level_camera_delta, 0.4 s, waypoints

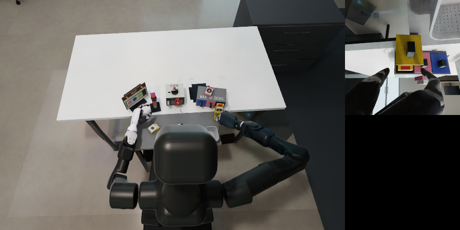R 285 1080 552, 4 67 74, -100 -1 7, 56, tips 1 85 170, 0 156 180, -12 94 122, -29 102 125, -46 106 121. L -150 1047 588, 87 19 46, -32 -49 81, 35, tips -3 102 158, -3 161 162, 11 110 106, 31 106 108, 49 108 108. Camera 1174, -1 89 46, 100 1 0

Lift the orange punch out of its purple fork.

R500500500500500500504t500501500i500499500 L503510528477467458499
